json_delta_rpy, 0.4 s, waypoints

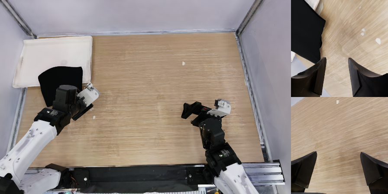R 263 -255 119, 94 -3 -35, -18 -90 -40, 93. L 304 268 93, 59 -2 -81, -65 -61 -46, 46. Camera -2 -43 918, 38 0 -93, -3 -100 -1

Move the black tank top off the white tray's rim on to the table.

{"right": {"position": {"x": 0.0, "y": 0.0, "z": 0.1}}, "left": {"position": {"x": 18.9, "y": 9.9, "z": 14.1}, "rotation": {"roll": 5.2, "pitch": -2.9, "yaw": -3.3}, "grip": 0.49}}
